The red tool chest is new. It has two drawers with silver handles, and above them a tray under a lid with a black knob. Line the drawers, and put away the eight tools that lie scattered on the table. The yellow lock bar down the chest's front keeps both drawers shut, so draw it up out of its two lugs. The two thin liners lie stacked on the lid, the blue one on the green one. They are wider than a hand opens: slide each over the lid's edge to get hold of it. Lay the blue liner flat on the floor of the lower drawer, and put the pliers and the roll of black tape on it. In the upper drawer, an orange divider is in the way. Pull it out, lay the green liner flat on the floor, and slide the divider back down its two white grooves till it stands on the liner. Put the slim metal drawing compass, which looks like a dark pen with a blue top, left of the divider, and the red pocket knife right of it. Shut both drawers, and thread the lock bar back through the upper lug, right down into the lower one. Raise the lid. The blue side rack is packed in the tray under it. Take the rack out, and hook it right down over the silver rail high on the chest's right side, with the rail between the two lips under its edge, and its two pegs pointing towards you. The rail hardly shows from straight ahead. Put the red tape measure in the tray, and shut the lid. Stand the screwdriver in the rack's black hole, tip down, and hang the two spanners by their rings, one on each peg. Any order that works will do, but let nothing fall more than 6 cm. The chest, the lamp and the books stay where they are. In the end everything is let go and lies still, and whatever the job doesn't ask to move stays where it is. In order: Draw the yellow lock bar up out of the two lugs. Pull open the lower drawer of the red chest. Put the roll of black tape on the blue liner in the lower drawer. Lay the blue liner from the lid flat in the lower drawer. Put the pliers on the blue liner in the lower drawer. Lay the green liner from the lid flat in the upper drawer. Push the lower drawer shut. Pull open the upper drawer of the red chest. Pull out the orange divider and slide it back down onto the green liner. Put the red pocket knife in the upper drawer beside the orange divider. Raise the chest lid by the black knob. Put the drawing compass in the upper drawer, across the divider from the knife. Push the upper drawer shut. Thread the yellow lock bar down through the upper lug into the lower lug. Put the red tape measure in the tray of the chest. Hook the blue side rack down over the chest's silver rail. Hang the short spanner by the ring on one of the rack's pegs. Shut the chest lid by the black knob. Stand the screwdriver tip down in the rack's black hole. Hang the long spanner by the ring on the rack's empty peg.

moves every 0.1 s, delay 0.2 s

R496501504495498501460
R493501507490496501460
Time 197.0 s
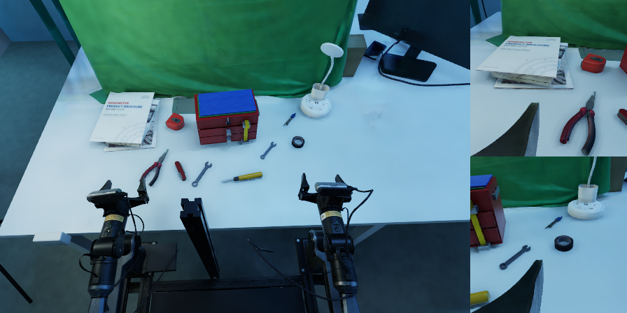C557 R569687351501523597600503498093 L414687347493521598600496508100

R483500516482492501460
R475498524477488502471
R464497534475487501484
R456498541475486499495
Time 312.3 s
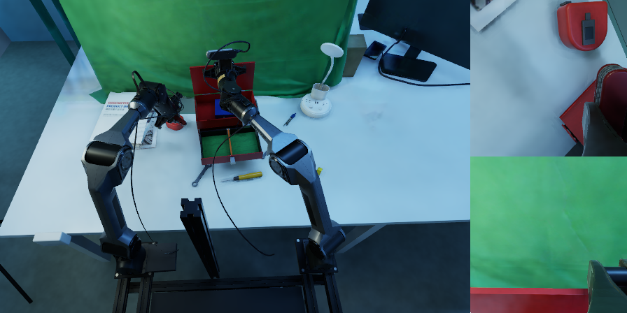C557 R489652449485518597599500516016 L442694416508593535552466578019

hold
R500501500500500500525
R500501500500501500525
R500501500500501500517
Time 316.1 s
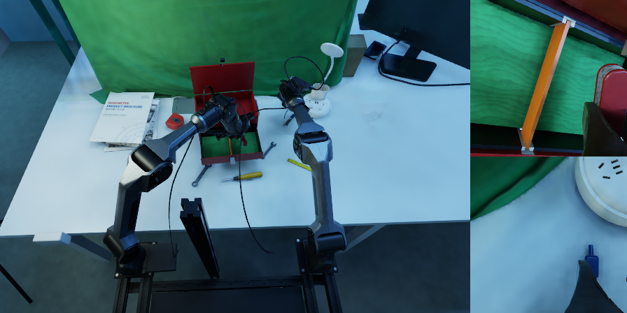C557 R565715449530586541581500441034 L503694398524593528584466542019

R502505499 L503503498
R502504499 L502502499
R501502500
hold
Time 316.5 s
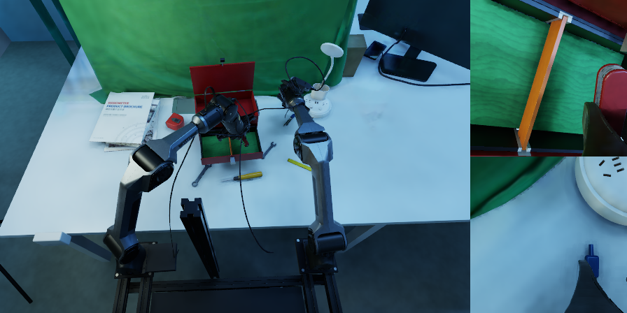C557 R566717449529587540580500441034 L505695398525593527584466541019

hold
hold
hold
hold
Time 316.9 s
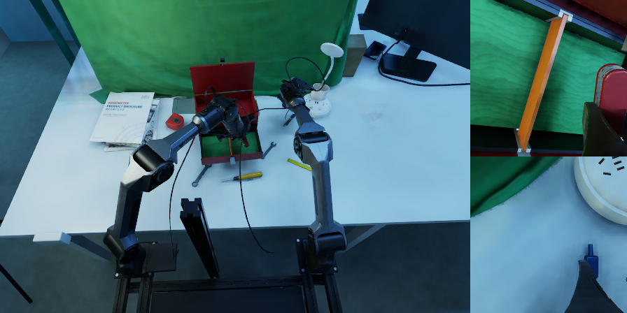C557 R566717448529587539580500441034 L505695398525593527584466541019

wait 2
R499508501 L499510500498500501490
R498517502500501500500 L499519500496500503490
R498525502 L499529500495499505490
R498530502 L498534500494499506490
R498528502 L497530500495499504490
R499525502 L497524500497499502490
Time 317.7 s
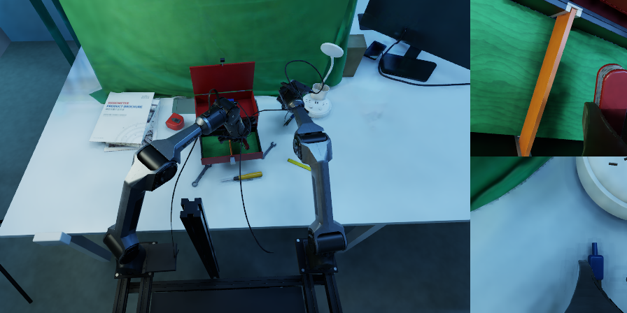C557 R566723448529588538580500440034 L505703398522595523586470542019

R499515502 L496513501
R498507502 L496508502
R499504501 L496506502
R499505500 L495505501
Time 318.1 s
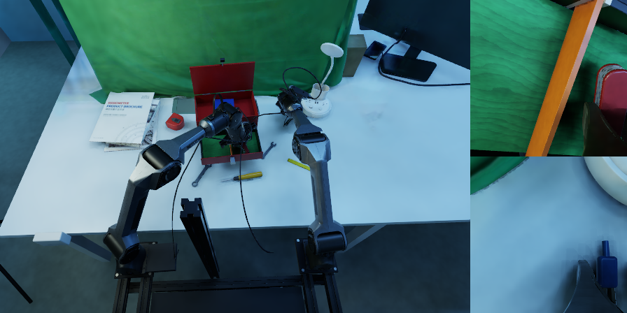C557 R566728449529588539579501439034 L506707397520596521586472543019

R499505500 L495505501499499501514
R499504500 L495505501499499501512
R498504500 L496504501500499501509
R498504499 L497503501
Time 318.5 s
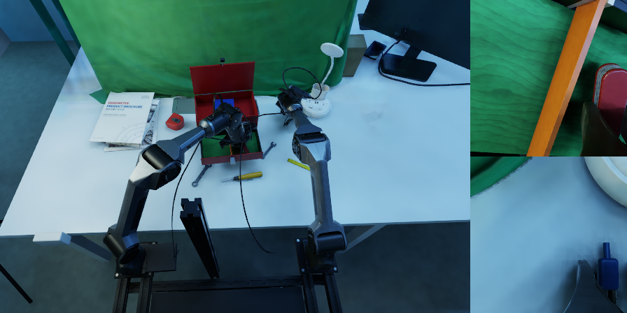C557 R566728449529587539580501440034 L505707398520596521586472543029

R498504499 L498502500
R499504499
R499503498
R499503498
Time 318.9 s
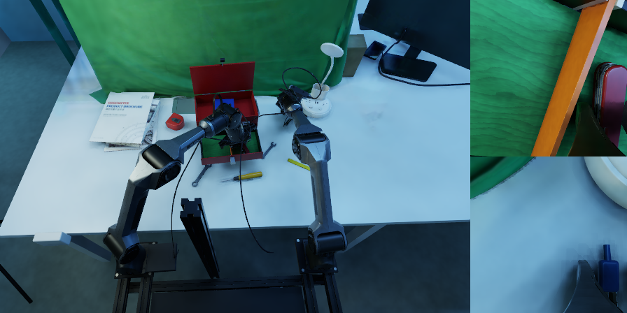C557 R566728449529587540580501440034 L505709397520596521586473543029

R499503498500501500467
R500503498499501500467
R500503499499501500483
R500503499499500500487
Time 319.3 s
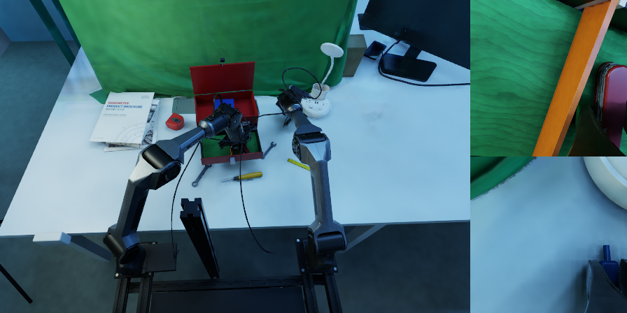C557 R566728449530587540579501439015 L505709397520596520586473543029

R500502499499500500487
R499502499499500500487
R499502499
R500502499
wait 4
R500490499 L501489499501500498500
R500478499 L501478499503500496500
R495459489500494500490 L501464499505500495500
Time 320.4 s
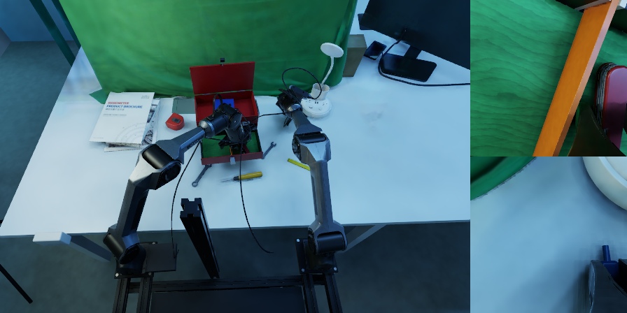C557 R566728449530587540580501439014 L505708397520596521586473543029

R492441479501488500490 L501454499506500494500
R488423473504482499490 L491463499505498498500
R486411473507479500490 L480474499504497503500
R479411471508476500490 L459488499505493510500
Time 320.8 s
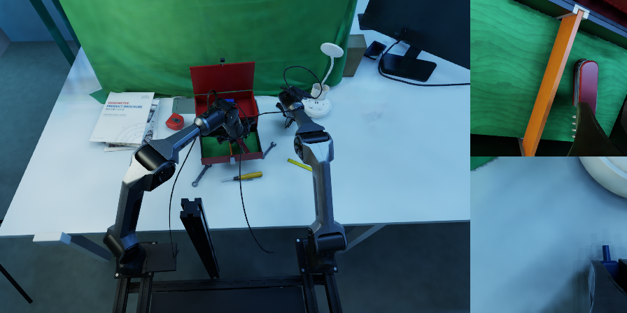C557 R565720441526590535585496447014 L504697398524593527584466542029

R474416468507475500490 L441500498506490515500
R460432465507474500490 L428506500507487518506
R450444462506473501490 L423506503509486519506
R439461463506474501490 L422504504510485519500
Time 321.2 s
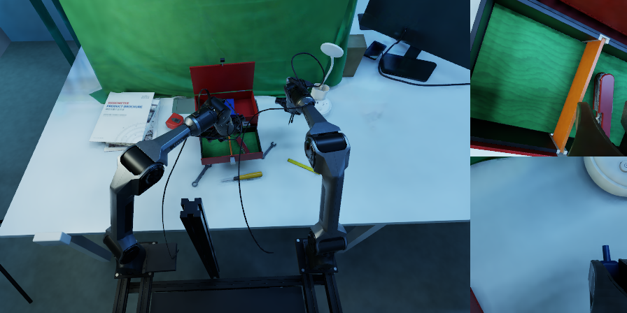C557 R557698429515589543596498471015 L488694396508594534584476548032

R434471466507475501490 L421503504510485519500
R431477468507477502490 L421503504510485519500
R431479468507477502490 L421503503510486519500
R431479468507478503490 L425502502510487518500
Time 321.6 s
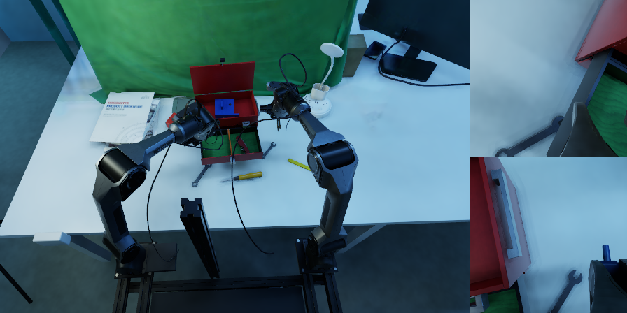C557 R536693415502590544600499499015 L461696396481589542580489560035

R431478468507478503490 L428502502510487518500
R431478468507478503490 L444500502508489514500
R431479468507478504490 L458500502506492511500
R430483474507476504490 L477498502504496506500
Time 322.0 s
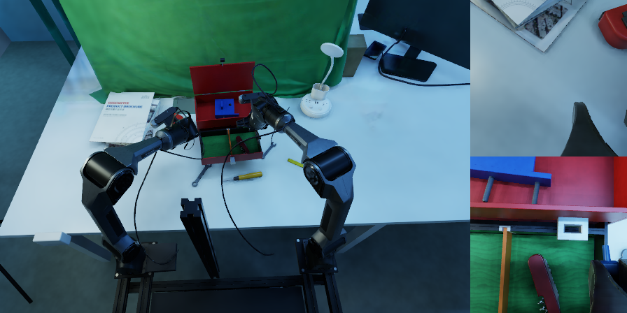C557 R514693403490590543597499524015 L437697395457578546572498570035

R428487480506475504490 L489498501502498503500
R432495498506476504490 L496498500
R436502513506477505490 L498499500
R453502521506482505490 L498499500
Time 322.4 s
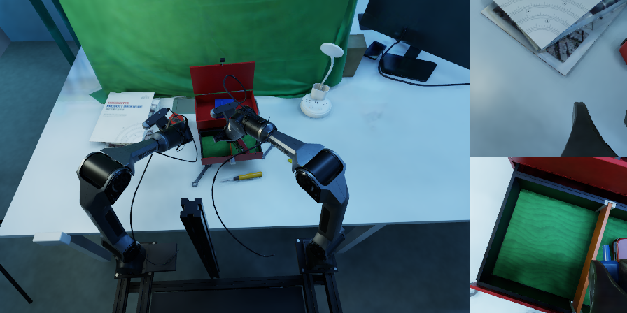C557 R489696394477590537585499553015 L432697396453575547570499572035

R468498524506487505490 L498499500
R482488519506493505490
R491480515507497505490
R496476512507500505490
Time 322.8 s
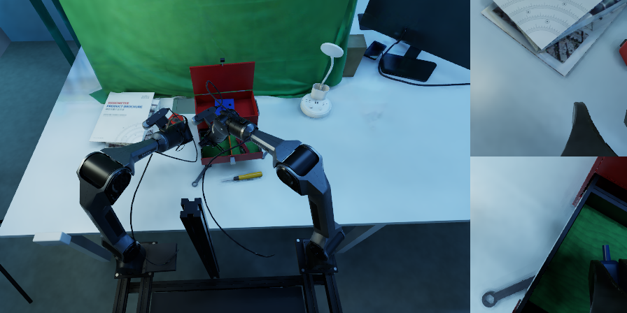C557 R479703397472590532576500565015 L432697396452574547570499572035

R497475511507500505490
R497476511506501505490
R497476511506501506490
R499479509506500505490
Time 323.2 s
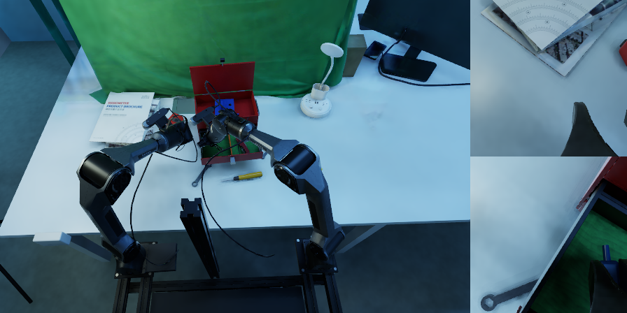C557 R478702398471589534576500565015 L432697396452574547570499572035

R500484506504500503490
R500491503
R500497500
hold
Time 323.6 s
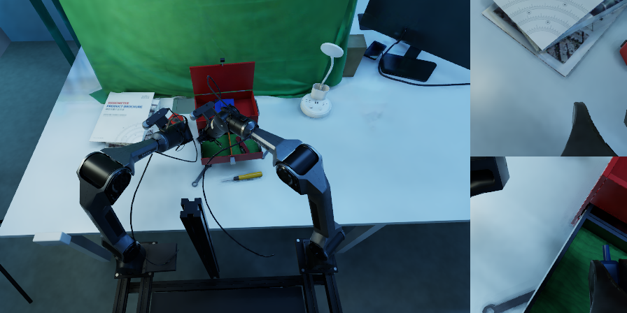C557 R477698400467587537576501565015 L432697396452574547569500572035

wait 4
R500510500
R500519500
R500530500
R500538499
R500537500
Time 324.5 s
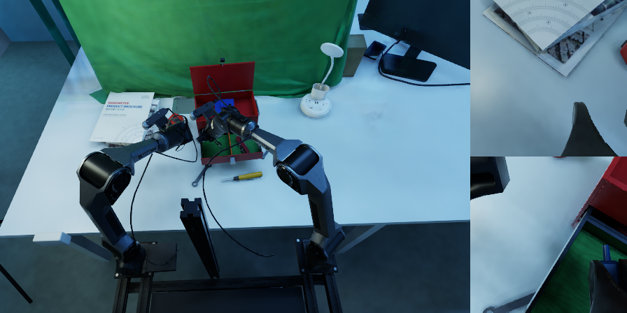C557 R477700400466586538576501565015 L432697396452574547569500572035

R501534500
R501523500
R501515500
R502511500
